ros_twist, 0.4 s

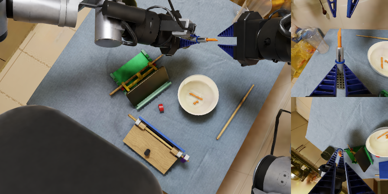R 498 -93 253, 14 48 -86, -72 -54 -42, 23. L 500 -25 171, 46 -74 -49, -89 -38 -26, 16. Camera 167 -56 904, 14 9 -99, 52 -85 0

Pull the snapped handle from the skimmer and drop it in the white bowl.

right_twist: {linear: {x: 0.005, y: 0.025, z: -0.044}, angular: {x: 0.00, y: -0.03, z: 0.02}}
right_gripper: {position: 0.022}
left_twist: {linear: {x: 0.000, y: 0.000, z: 0.000}, angular: {x: 0.00, y: 0.00, z: 0.00}}
left_gripper: {position: 0.000}
